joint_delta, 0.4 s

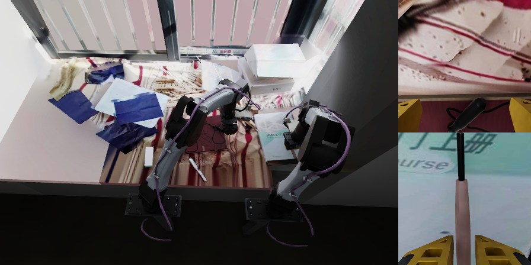R joints -21 98 57 -49 2 -32, 261 -338 36, -1 -4 -100, 18 -98 4, 14. L joints -38 133 111 -65 4 42, 360 -63 48, 1 -9 -100, -99 -17 0, 73. Camera -198 45 907, 51 2 -86, 4 -100 0

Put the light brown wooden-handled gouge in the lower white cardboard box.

R500500500500500500488
